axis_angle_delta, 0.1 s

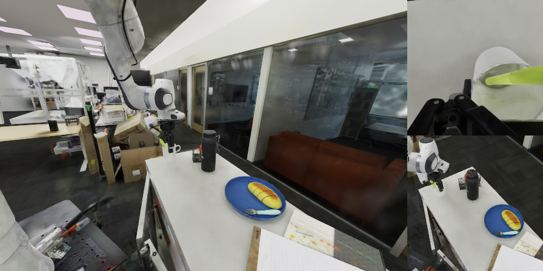R 566 133 125, 2 0 -100, 57 82 1, 73. Camera 57 -365 446, 82 47 -32, 51 -86 4

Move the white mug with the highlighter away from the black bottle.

position: 1.3 4.5 -1.0; rotation: 0.00 1.00 -0.03 1.4; gripper: 3.2
